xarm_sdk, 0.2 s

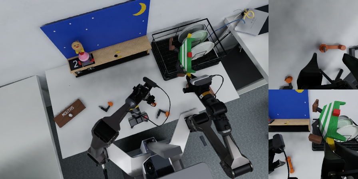R 218 -292 267, 88 0 -48, 1 -100 1, 16. L 236 -63 93, 11 -17 -98, -82 -57 1, 70. Camera 23 72 1080, 26 -8 -96, -32 -95 0
right.set_servo_cartesian([217.8, -292.2, 266.8, 178.3, -61.6, 2.0])
right.set_gripper_position(133)
left.set_servo_cartesian([236.3, -62.7, 93.5, 179.4, -11.5, -54.9])
left.set_gripper_position(581)

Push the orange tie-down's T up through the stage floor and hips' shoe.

right.set_servo_cartesian([217.8, -292.3, 266.8, 178.2, -61.6, 2.1])
right.set_gripper_position(0)
left.set_servo_cartesian([237.4, -60.0, 82.9, 179.5, -10.4, -53.9])
left.set_gripper_position(586)
